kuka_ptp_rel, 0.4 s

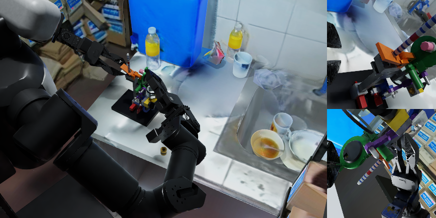R joints -26 -50 47 -95 90 -12 -47, 446 -44 235, 25 94 21, -72 4 70, 0. L joints -57 73 -83 -126 23 19 -9, 454 110 138, 51 -63 -58, -82 -16 -55, 17. Camera -143 -708 1068, 46 46 -76, 71 -70 0

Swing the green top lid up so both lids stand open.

R: PTP_REL {A1 -0.23, A2 -0.82, A3 -0.26, A4 1.20, A5 -0.34, A6 -0.38, A7 -1.68}
